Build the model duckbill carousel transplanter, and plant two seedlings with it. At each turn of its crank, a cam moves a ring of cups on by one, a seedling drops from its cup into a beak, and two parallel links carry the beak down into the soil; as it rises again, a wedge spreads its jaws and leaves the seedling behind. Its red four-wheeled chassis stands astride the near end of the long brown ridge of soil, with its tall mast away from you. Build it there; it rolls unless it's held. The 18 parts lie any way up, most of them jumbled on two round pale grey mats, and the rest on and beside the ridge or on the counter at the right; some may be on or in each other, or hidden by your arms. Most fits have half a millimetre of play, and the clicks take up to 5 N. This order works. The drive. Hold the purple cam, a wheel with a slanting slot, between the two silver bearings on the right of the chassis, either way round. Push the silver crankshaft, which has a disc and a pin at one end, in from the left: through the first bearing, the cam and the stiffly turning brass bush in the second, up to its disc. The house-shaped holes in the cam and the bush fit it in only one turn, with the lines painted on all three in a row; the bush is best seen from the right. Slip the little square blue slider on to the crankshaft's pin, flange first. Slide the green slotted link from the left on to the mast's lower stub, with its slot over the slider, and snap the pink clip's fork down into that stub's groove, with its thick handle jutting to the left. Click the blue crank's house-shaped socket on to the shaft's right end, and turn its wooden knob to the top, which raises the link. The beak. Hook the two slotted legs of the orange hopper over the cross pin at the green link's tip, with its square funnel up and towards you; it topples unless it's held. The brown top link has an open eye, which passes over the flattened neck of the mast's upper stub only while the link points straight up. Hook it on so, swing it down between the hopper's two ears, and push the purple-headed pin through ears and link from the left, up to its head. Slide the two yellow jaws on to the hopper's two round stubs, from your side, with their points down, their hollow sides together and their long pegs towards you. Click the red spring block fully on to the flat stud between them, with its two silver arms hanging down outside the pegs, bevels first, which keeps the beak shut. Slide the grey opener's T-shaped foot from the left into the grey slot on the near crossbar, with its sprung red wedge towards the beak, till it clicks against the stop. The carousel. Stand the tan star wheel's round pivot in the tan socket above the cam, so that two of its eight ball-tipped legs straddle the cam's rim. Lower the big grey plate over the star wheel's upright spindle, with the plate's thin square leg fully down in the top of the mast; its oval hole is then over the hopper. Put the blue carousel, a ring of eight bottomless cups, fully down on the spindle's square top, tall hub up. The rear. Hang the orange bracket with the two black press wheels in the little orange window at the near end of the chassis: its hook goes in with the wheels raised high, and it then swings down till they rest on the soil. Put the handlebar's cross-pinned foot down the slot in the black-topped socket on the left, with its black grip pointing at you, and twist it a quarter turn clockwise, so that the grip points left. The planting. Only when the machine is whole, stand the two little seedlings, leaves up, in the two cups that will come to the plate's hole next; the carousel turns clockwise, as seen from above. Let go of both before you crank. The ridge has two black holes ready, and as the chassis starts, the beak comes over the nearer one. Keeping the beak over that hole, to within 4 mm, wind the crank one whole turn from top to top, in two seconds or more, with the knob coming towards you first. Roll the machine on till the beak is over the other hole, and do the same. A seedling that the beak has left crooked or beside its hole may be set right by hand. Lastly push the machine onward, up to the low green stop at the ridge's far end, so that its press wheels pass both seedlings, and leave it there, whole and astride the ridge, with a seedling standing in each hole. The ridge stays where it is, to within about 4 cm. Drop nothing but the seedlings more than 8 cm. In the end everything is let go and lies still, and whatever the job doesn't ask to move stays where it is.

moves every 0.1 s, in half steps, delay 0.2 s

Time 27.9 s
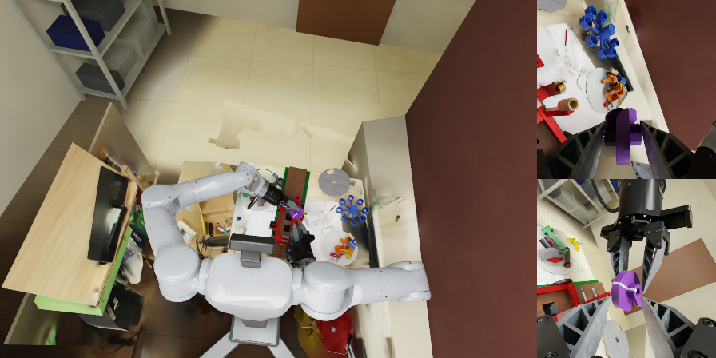C561 R532783361486510599544412515029e609737297 L535785371581549469535416459034e414739357

R491504495503506488500 L501502502485498500490
R493504499 L500504500478498499490
L502504499469496499490
Re501506478 L503508501464494498490e520494511
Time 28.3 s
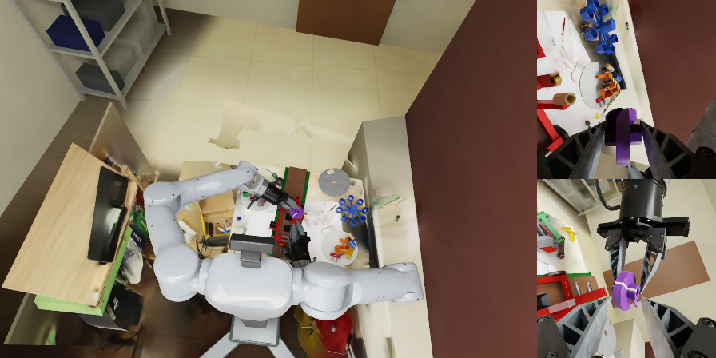C561 R532783360492508599536407510029e607742297 L535785372582544464535411472034e416737359

Re501508473 L503506503464494498490e524490514
R505506498 L500508504466496502490
L502506504465496500490
L503508501480498500490
